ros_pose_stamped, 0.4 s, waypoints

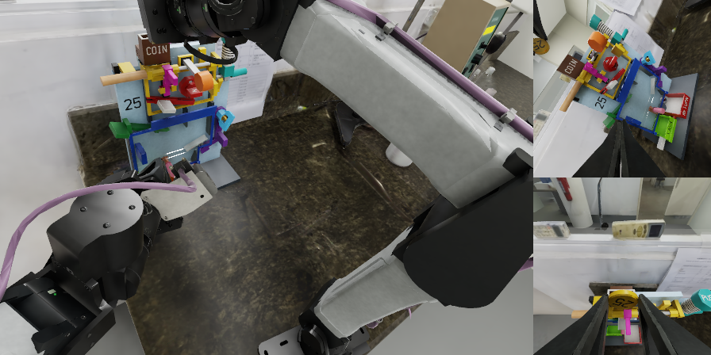R 420 -82 406, 89 18 -42, 19 -98 0, 31. L 286 -36 244, 89 -43 -11, -33 -47 -81, 0. Camera -34 6 597, 54 -41 -74, -41 -89 20
right_pose: {position: {x: 0.4200, y: -0.0820, z: 0.4060}, orientation: {x: -0.840, y: -0.083, z: -0.534, w: 0.051}}
right_gripper: {position: 0.0306}
left_pose: {position: {x: 0.2862, y: -0.0364, z: 0.2438}, orientation: {x: -0.568, y: 0.484, z: -0.644, w: 0.169}}
left_gripper: {position: 0.0000}

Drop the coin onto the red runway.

right_pose: {position: {x: 0.4237, y: -0.0804, z: 0.4068}, orientation: {x: -0.822, y: -0.084, z: -0.560, w: 0.057}}
right_gripper: {position: 0.0000}
left_pose: {position: {x: 0.2863, y: -0.0366, z: 0.2439}, orientation: {x: -0.569, y: 0.483, z: -0.644, w: 0.168}}
